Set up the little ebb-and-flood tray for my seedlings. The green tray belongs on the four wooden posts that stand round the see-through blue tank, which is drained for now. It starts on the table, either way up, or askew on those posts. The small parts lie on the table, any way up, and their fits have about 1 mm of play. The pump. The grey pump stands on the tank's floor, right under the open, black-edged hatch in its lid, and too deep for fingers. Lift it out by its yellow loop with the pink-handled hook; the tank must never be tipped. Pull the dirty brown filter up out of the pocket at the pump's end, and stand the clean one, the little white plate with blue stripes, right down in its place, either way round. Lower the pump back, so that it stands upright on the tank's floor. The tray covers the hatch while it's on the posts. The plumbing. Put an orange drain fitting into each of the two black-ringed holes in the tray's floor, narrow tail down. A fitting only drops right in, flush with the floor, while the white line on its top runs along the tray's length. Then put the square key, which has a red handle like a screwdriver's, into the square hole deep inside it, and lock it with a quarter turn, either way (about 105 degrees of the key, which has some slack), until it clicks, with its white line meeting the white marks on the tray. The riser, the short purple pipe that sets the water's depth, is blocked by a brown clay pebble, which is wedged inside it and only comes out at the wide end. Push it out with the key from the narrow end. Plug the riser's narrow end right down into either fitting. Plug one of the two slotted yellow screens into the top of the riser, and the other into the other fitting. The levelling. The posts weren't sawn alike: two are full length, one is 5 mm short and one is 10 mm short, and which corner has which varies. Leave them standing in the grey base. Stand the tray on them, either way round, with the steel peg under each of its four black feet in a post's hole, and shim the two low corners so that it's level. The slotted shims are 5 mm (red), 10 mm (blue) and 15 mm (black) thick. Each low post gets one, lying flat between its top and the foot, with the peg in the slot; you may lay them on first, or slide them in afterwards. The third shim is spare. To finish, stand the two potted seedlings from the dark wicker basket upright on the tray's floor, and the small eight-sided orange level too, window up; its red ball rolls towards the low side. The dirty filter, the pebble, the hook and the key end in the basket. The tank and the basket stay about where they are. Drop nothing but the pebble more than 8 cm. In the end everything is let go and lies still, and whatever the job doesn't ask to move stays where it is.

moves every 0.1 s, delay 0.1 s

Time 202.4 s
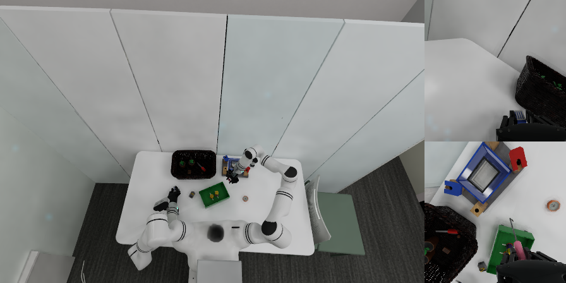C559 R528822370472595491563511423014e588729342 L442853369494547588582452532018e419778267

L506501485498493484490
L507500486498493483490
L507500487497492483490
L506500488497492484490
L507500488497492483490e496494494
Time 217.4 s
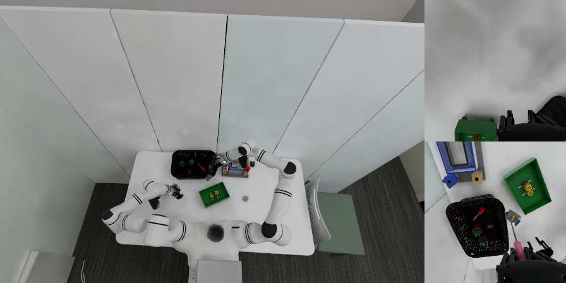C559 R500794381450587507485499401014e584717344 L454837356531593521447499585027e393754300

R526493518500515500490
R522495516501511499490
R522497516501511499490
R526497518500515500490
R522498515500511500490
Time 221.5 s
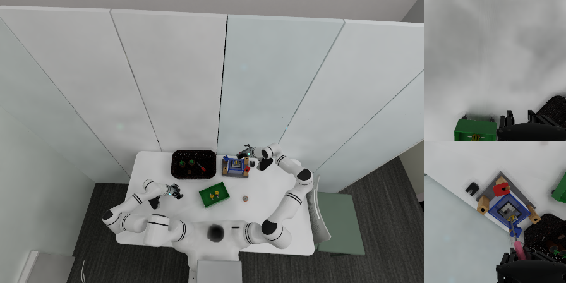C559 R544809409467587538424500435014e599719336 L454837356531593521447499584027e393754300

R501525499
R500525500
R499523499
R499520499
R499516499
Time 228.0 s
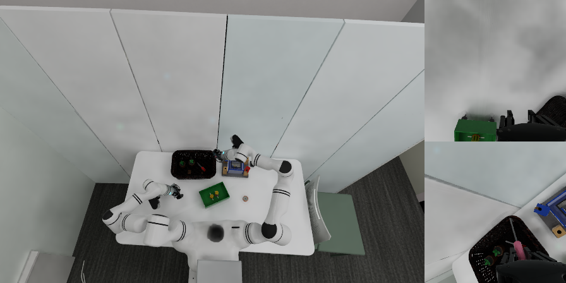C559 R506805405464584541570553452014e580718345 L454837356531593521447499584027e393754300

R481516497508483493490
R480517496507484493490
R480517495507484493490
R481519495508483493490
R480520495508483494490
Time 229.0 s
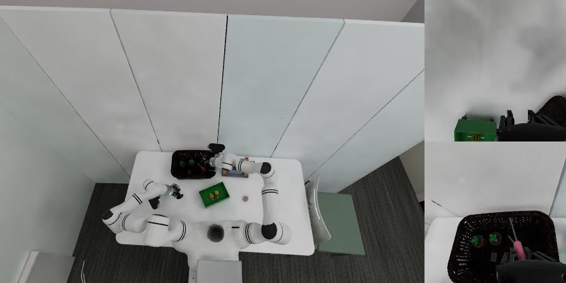C559 R490823404462582542593534516014e563730348 L454837356531593521447499584027e393754300

R480528494507484494490
R485529494505490496490
R492528494501496499490
R496522495500497500490
R498519496
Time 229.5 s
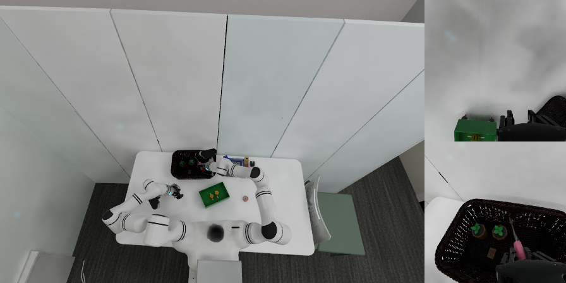C559 R483836403461582543590524536014e555739346 L454837356531593521447499584027e393754300

R499516497
R499514497
R499512497
R499510497
R499508497
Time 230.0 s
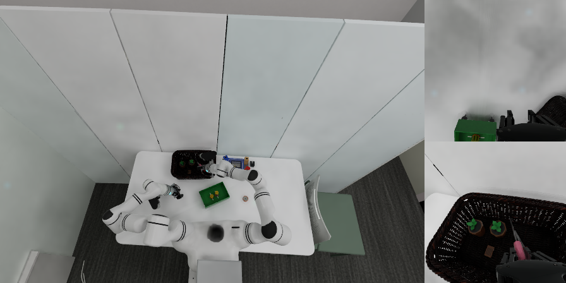C559 R483842403461582542590524536014e553744344 L454837356531593521447499584027e393754300

R499508498
R499508498
R499509498
R498506498499500500514
R498503497499501500510
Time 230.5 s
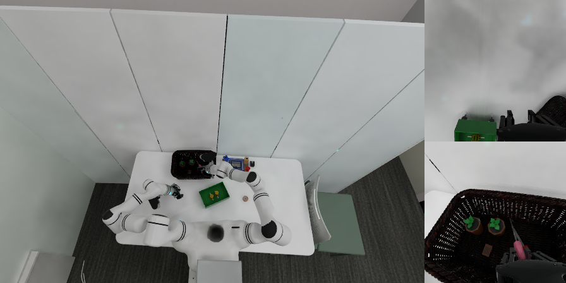C559 R484846403461582542590524537014e552747343 L454837356531593521447499584027e393754300

R499501497500500500508
R499501498
hold
hold
hold
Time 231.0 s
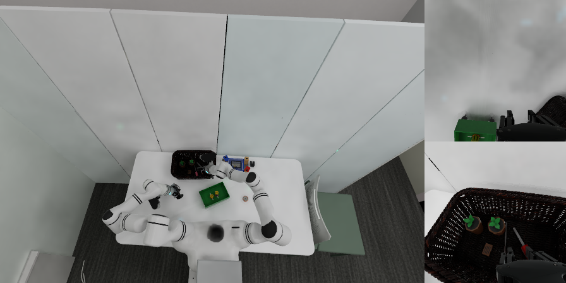C559 R483846402461582542590524536023e552747343 L454837356531593521447499584027e393754300

hold
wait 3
R500484499
R500468499
R510455500502500499506
R519453496502500499506
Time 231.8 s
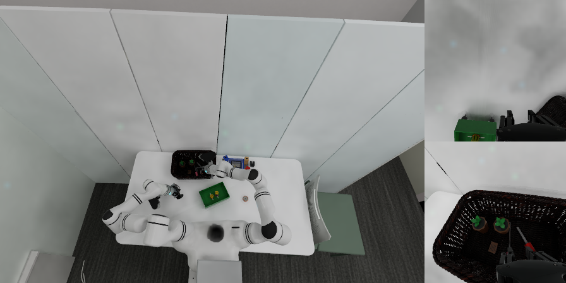C559 R483839399460582541590526535023e554740345 L454837356531593521447499584027e393754300

R526465492501498496500
R530478490500499494500
R530484485498500493500
R519489492500500495500
R519494492499500495500
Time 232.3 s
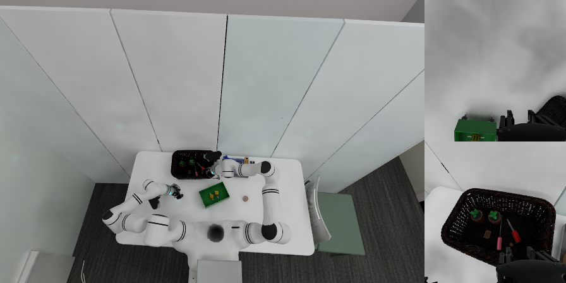C559 R494826391465586538591521536028e564724348 L454837356531593521447499584027e393754300

R526499483497498492500
R531499480497499491500
R520498489499500494500
R519501490499499494500
R524505484497498493500
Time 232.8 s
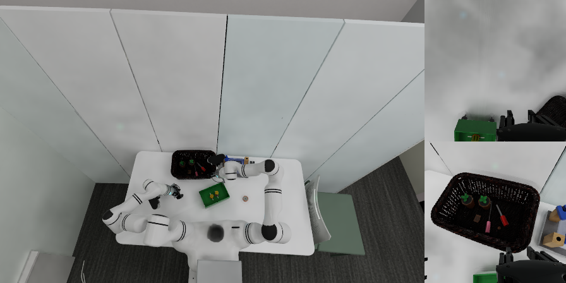C559 R504826383474591533592512537028e567719347 L454837356531593521447499584027e393754300

R530508479496498492500
R519504489498500495500
R518507490498500495500
R523513485498499494500
R526516482497499493500
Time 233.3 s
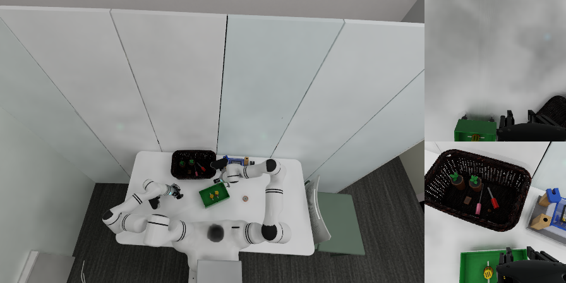C559 R514830374483595528592505539028e569717347 L454837356531593521447499584027e393754300

R518510488498499495500
R512511492
R511513492
R510514492499500499500
R507511494
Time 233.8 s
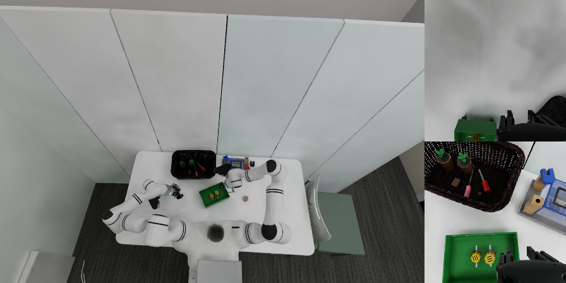C559 R523837368489596525592500540028e570720347 L454837356531593521447499584027e393754300

R506508496
R505507496
R504506496
R504506496500499499500
R504506496
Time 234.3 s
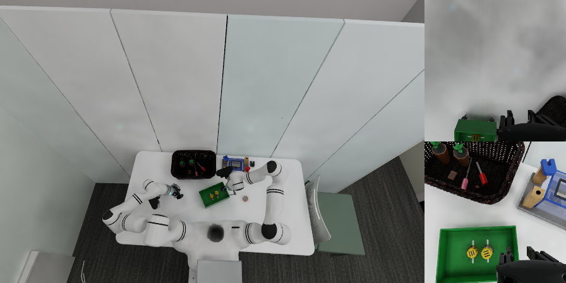C559 R525840365489596525592500540028e571723347 L454837356531593521447499584027e393754300

R504506497
R504504498
R502501500
hold
hold
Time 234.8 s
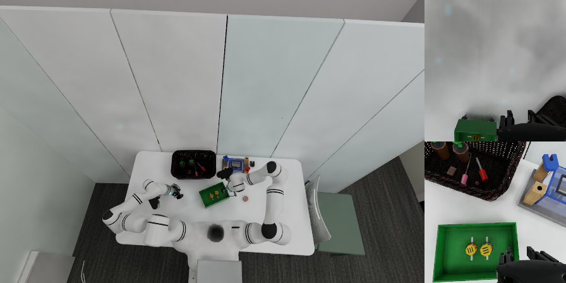C559 R526842364489596524591500541028e572724347 L454837356531593521447499584027e393754300

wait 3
R501508502
R501514503
R499515501
R497512500
R498510500499500500500
R499509500
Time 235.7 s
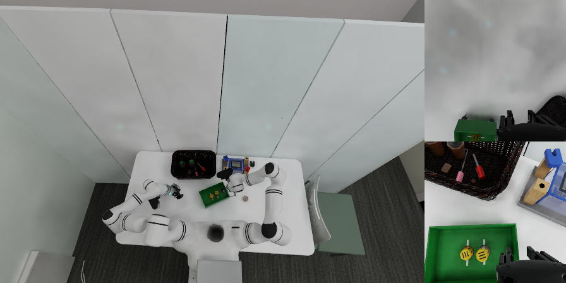C559 R526848366490596525591499540028e571728347 L454837356531593521447499584027e393754300

R498508500
R498506499
R498506499
R499507500
R499505500
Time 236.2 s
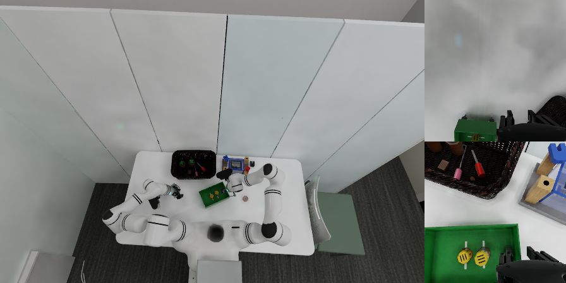C559 R526851367490596524592499540028e569731347 L454837356531593521447499584027e393754300

R499502499499500500472
R499501499499500500472
R499500500500500500483
hold
hold
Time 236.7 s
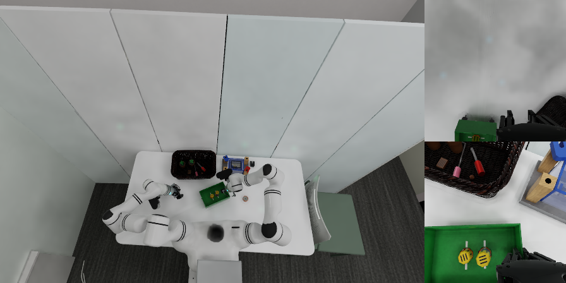C559 R526852366490597523592500540003e569731347 L454837356531593521447499584027e393754300

hold
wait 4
R500487500
R500474501
R505462511501503501498
R512457519501505501498
